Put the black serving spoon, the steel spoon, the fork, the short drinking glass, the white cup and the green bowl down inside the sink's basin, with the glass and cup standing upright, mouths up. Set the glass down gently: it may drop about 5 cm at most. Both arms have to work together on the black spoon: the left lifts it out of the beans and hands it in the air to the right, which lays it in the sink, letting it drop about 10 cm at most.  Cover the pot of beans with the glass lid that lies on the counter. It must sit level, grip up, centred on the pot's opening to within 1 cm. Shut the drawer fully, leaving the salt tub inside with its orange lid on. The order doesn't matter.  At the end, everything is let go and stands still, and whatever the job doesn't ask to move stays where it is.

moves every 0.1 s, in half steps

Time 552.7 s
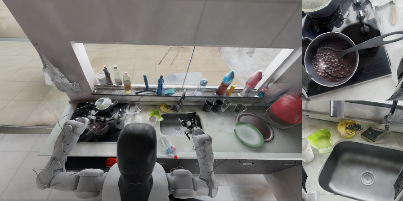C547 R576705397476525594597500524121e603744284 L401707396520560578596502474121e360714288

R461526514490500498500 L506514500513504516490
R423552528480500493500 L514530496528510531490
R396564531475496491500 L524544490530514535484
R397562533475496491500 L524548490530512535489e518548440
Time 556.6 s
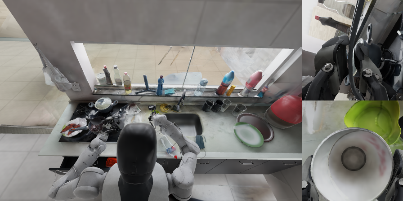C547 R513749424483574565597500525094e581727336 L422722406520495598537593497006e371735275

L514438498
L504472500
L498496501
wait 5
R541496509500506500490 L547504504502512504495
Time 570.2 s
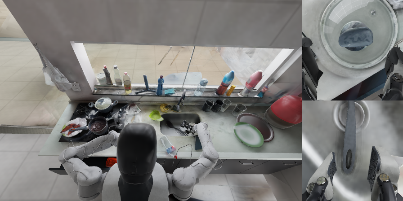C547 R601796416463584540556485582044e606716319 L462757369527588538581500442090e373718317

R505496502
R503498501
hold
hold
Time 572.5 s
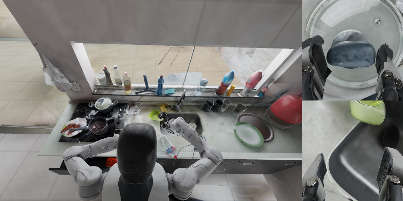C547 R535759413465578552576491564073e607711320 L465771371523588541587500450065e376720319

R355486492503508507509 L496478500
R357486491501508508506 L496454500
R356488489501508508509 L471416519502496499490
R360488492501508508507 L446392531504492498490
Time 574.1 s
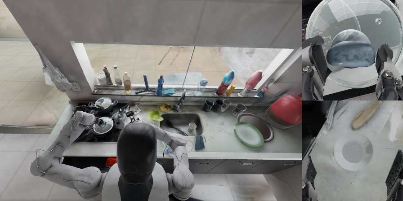C547 R464752410467571562588500547099e558721346 L397731396513589543595501470065e359693299

L395496544503490497490
Re491516495 L413496537501492497490
Re493516494 L455496523
L489492511
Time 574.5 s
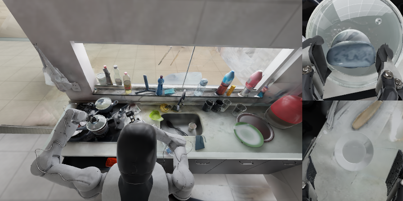C547 R464752410467571562588501547099e557723346 L383732401511590543597501474065e359693299

L507492506
R503498503 L507492506
L507492506
L507490506
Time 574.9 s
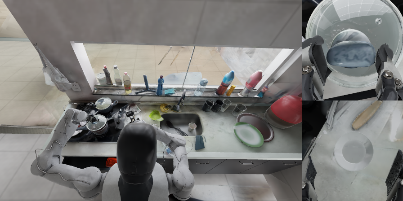C547 R464752410467571562588500547099e557723346 L383731401511589544597500474065e359693299

L503492503
L503496501
hold
hold
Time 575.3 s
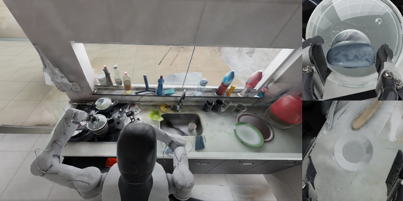C547 R464752410467571562588500547099e557723345 L383731401512589544597500474065e359693299

hold
L500516500
L502534499
R492536512 L503536497
R486574523 L501526497
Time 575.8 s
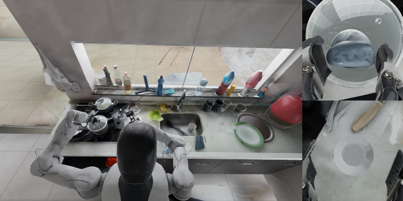C547 R463755413466570562588500547099e557725345 L384735401512589545597500474065e359694298

R491584515 L499518498
R496570500e485542480 L497518499
R498538496499500498460e489528485 L499512498500500500526
R498516496496500500460 L499506498500500500526
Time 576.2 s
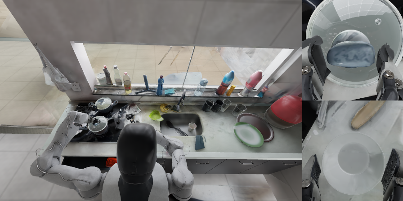C547 R463767413467572562588500547079e554731342 L384737402512588545597500474076e359694298

R498500501498500501460 L499502498500500500522
R498498501500500500460 L499504498498500501506
R498498501500500500460 L499504498
R498498501500500500460
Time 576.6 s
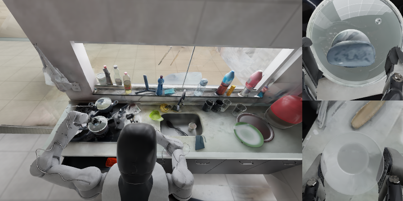C547 R463767413467572561588500547071e554731342 L384737401512589545597500474090e359694298

hold
R503476501 L500476494
R505454502 L500450489
R509424507 L502420484
R516408508 L500410474
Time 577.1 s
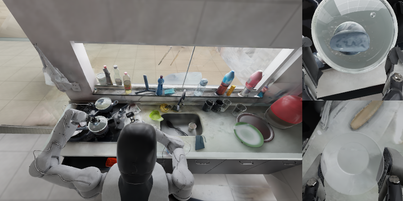C547 R464758413467573560588500547071e555727344 L384727398512589543597500474090e359692297

R512436508e506482508 L500440485
R504474505e500500500 L499476498
hold
R497500497
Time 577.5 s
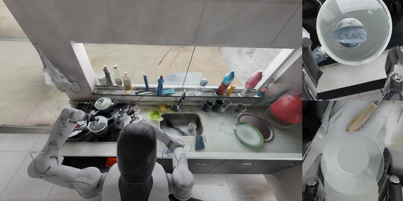C547 R465752414467572561588500547071e555725345 L384722397512589545597500474090e358691297

hold
hold
hold
hold
R541496504500506500490 L479518455507510506490
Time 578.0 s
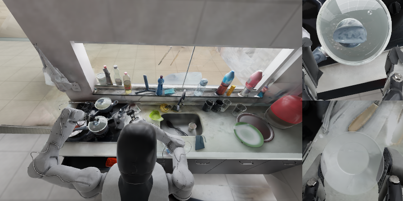C547 R466752414467572561588500547071e557725344 L384722396512588546596501472089e358690293

R585492512500514500490 L458536411512520512490
R624490521500520500490 L443554385511516517484
R632488520502520499490 L452562386511514515489
R637488520501522502490 L455570384507506512484
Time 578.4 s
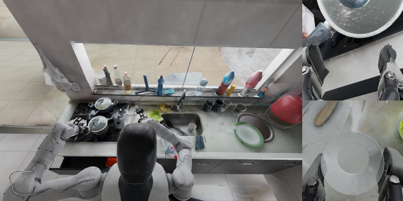C547 R489750417475572565593500536071e571725341 L374731376510584554591514462070e359680264

R637490520501522502490 L456572386506500508489
R637494522500522500490 L462576388505498507484
R636498523500520500490 L465580391505496507489e560450410
R637502527500520500490 L469582391505498507484e560454425
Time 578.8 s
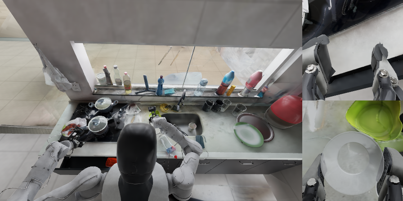C547 R516749422484572568598501522071e586725334 L365746356504580560590523464051e369671243

R636504529500522500490 L469582390504498505489
R635510532500522500490 L474584392506496504484
R638514533500522500490 L477584395508496503489
R640516532499522498490 L486582400512494497485
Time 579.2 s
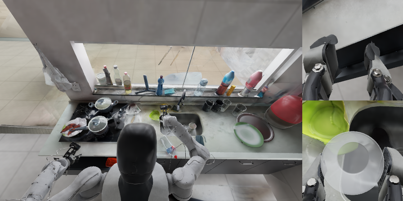C547 R543750428494571570600500508071e596724327 L360762335501576565589529466032e378668232

R638516533499522498490 L488580405515490494490
R638516535500522500490e520506474 L495578411521488487486
R638518535498522501490e513508479 L501576415525488481491
R635534532498524501490 L504578416526488480488e493544490
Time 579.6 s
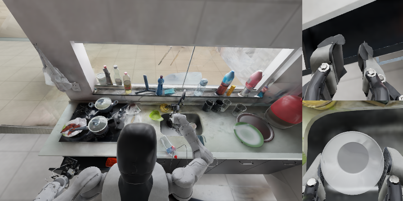C547 R569753435504571570600500494071e599725322 L359776319502563578594525476015e382673227

R631546532500526500490 L505580420526488480492e488558492
R613576526498526501490 L512582421525488481487
R594596523498526501490 L511580424525488483491
R568620517498522501490 L507550456515492489500
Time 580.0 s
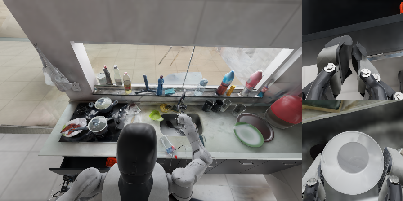C547 R590768441516571569597500477071e597728322 L362790304503548588598517487000e381686225

R551630513498520501490 L500522485
R543636510496520502490
R539636510496522502490
R525614503497514499490
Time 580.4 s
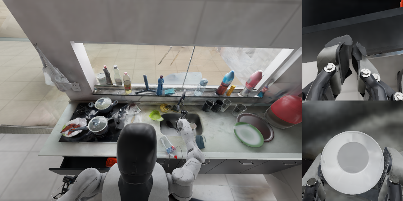C547 R598794444525571566593501464071e589735325 L362792304503547588598516488000e381689224

R510594498
R506560498
R505538496
R504516498500502500520
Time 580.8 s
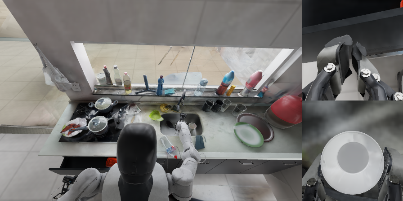C547 R599805444526572565593500463071e583738327 L362792304503547588598516488000e381689224

R504508498500502500520
R504502500500500500517
R504504498
R504502498
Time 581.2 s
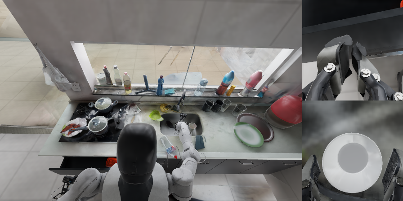C547 R599805444526572565593500463089e584738327 L362792304503547588598516488000e381691225

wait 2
R500458494 L500532511515496489500
R497418488 L499566524529490481500
R469392494502494499500 L500582535534486477500
R442392492500492500500 L501576543537486476500
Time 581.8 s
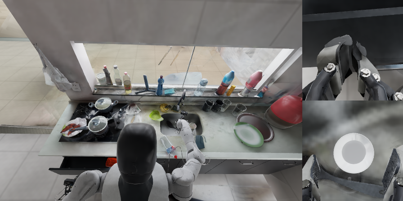C547 R596790442525573564593500463089e590735324 L361803308501528596600504498000e382709226

R415396499502488499500 L501552548522492486500
R403400502502484499500 L500530552507498497500
R392416500500484500506 L498508542
R390422501502484499506 L500502530
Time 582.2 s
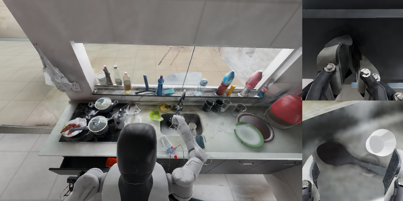C547 R577771441519573566596501471092e591731326 L361809316500521598600501500000e384722231

R376442498501484497506 L501500532
R369456499499484498500e457506531 L500498541
R360478498500484500500e443516530 L501494549
R360490498501484502500 L500494552
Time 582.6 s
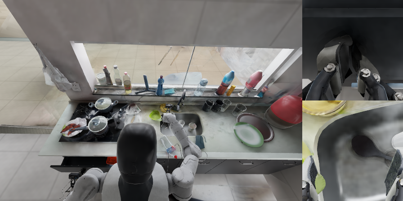C547 R551764441513572568598500481096e583731332 L361810323499522598600501500000e383724233

R363500495498484501500 L500494552
R361500496498486501500 L500494552
R364500497500486500506 L500494552
R363502495499486498506e414512523 L501494549
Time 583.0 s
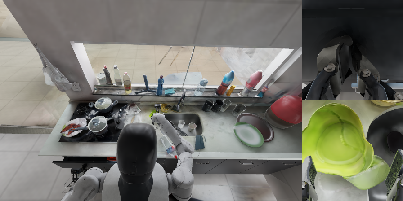C547 R524763441507573568600500490099e570731338 L361810332500522598600501500000e382726236

R366502496497486499506e408510519 L501494549
R361504494496486502500 L501494549
R368502495498486501500 L500494552
R366500496500486500500 L500494552
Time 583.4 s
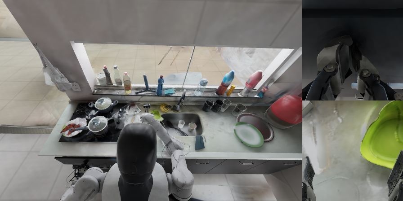C547 R497764440500574568600501500103e551731342 L361810341500522598600501500000e381729239

R366502496499486498500 L502494545
R365502494499486498500e388480497 L501494539
R383500495500490500505e397478492 L502496530
R399502493497494503505 L501496523
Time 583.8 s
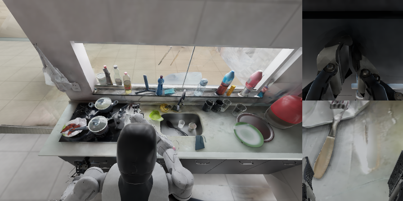C547 R472764439494574567600500508106e532727342 L361809347500522598600501500000e381731241

R449502498 L501496517
R484498498 L499496513
R503500503 L499496509
L499496509
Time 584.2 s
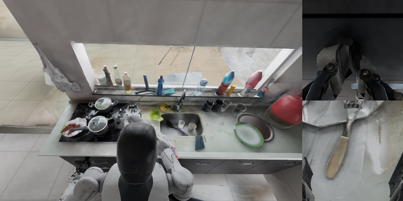C547 R468764439494574567600501509108e527725341 L361809348500522598600501500000e381732242

L499494509
L499494509
L499494509
L499494509
L499494509
L500494511
L500494511
L501492508
L501492508
L500492511
L500492511
R493536505504500498490 L502492480502500499514
R488572512508500499490 L501490450502500499508
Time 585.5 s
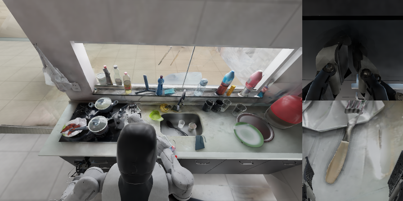C547 R467767441494571570600500509102e526725341 L361808346499520598600501500006e381730240

R491580499502500499492 L501492409498500501540
R498558494 L502490391498500501540
R497532499 L501488384497500499540
R498528496 L501486384497500499540
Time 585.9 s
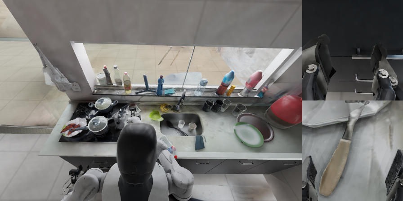C547 R466776441494571570600500509097e522727338 L361805325499520598600500501058e383723232

R500518496498500501460 L501492430498500501540
R500510496498500501460 L501500476498500501535
R501504497498500501460 L500498500500502500519
R501504497500500500460 L500500500500502500507
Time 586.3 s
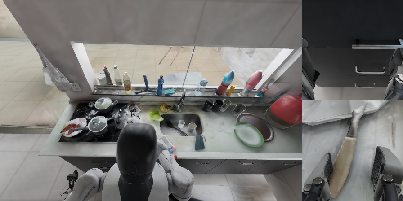C547 R466778441494571570600500509047e522727338 L362805319499521598600501501100e384720230

R502504499500500500460
R502504499500500500460
R502502499500502500476
R500502500500500500477
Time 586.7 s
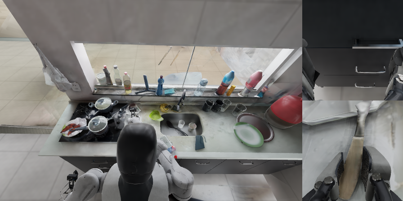C547 R466778441494571570600500509023e522728338 L362805319500521598600501500100e384720230

R500502500500500500477
R499502498500500500477
R503478497
R507454495
R513420495
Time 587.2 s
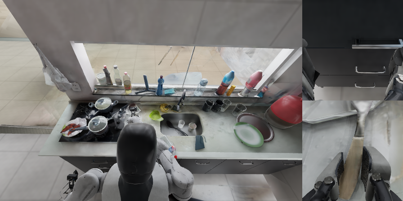C547 R467773439494573568600501508023e525728339 L361805319500521598600501500100e383720230

R517402493
R509430501
R502470504
R500496500
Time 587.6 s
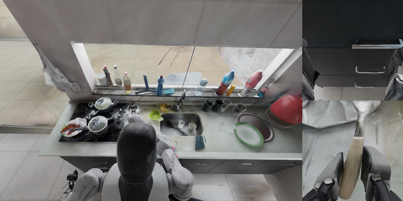C547 R469763439493572569600501509023e530727341 L362805319500521598600501500100e383720230

R500496500
hold
hold
hold
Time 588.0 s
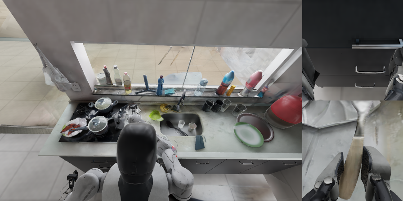C547 R469763438494572570600500509023e532728341 L362805319500521598600501500100e383720230

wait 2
R543496499501492497490
R586494498502482495490
R624496500503478492490
R630496493503476492490
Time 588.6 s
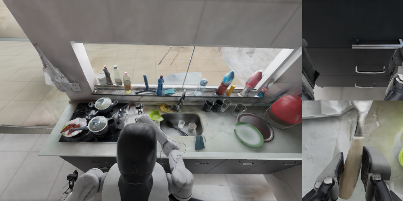C547 R486761438487571569597496522023e549732341 L362805319500521598600501500100e383720230

R634496489505474491490
R635496486505476491490
R635498480503476492490
R635500476504476494490
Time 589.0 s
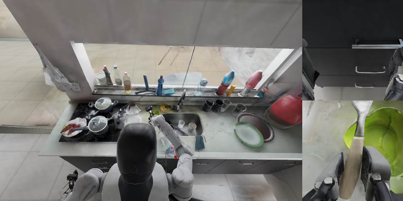C547 R512761434478570568591489541023e575736333 L362805319500521598600501500100e383720230

R637502470504476494490e606508433
R636504467503476492490e598500428
R634506467504476494490
R636508467506476493490
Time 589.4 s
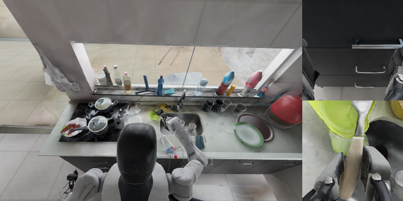C547 R538762427468569565580483558023e594734320 L362805319500521598600501500100e383720230

R630532480504474490490
R622556492504470490490
R594592512502472490490
R573614528502476490490
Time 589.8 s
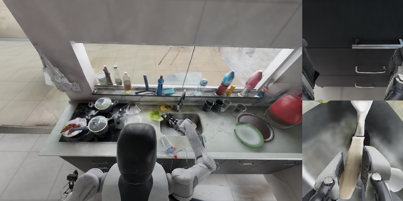C547 R559775428460569560563474573023e602731314 L362805319500521598600501500100e383720230

R534628535501474491490
R525626544501476493490
R513614536500484496490
R512602523498490496490
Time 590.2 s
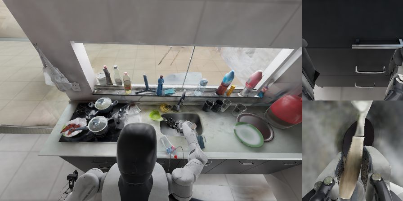C547 R564799435455570555549469581023e592734323 L362805319500521598600501500100e383720230

R504578509
R502558504
R501530502498502501515
R500512500498502501515
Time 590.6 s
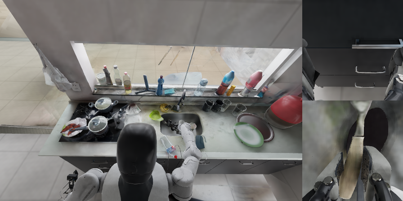C547 R564809435454571553548470582029e585734329 L362805319500521598600501500100e383720230

R499500503501500502513
hold
hold
hold
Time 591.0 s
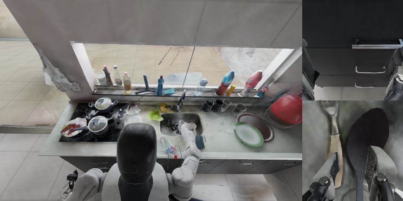C547 R564809435454571553548470582037e585734329 L362805319500521598600501500100e383720230

hold
hold
hold
hold
R496458491
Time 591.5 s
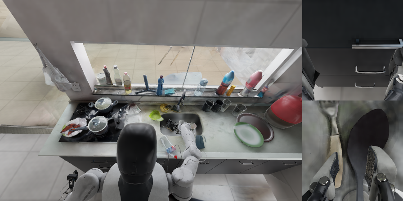C547 R564808435454571553548470582037e586734328 L362805319500521598600501500100e383720230

R493416483
R468384481502506504507
R446382475500510506507
R421386473502512510513
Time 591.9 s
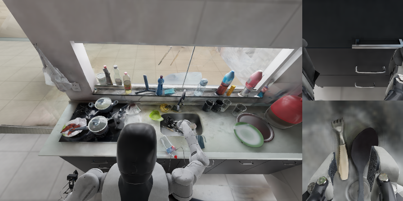C547 R557787431456571555555472579044e595734319 L362805319500521598600501500100e383720230

R419392473500516511510
R405402475498518512516
R401406481500518511511
R383424486500518511516
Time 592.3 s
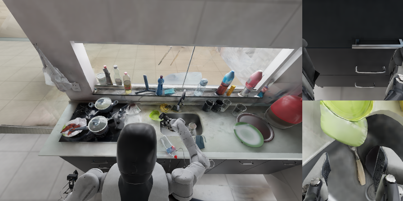C547 R539769427460569561568478570063e595736318 L362805319500521598600501500100e383720230

R373438493499518513511
R364460501499516513516
R360480507498516512511
R359494510498516510515
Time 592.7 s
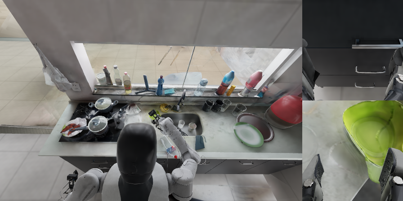C547 R513762429464566566579485559081e580740326 L362805319500521598600501500100e383720230

R360498513498518510510
R362502513498518510515
R360504513498516510510
R362504513496516510515
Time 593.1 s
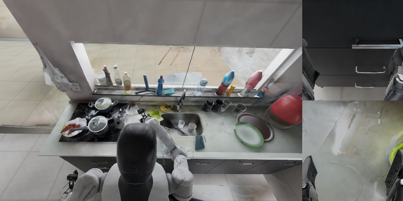C547 R486763432469565570588492547099e558741334 L362805319500521598600501500100e383720230

R365502514496518510510
R363502514498518510515
R363504514498518510510
R383504510496512506510
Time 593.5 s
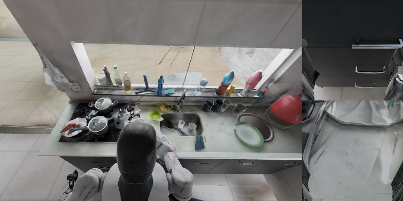C547 R459763435473564572593499536115e534736337 L362805319500521598600501500100e383720230

R402502509497508503505
R448500507
R486500502
R506502504
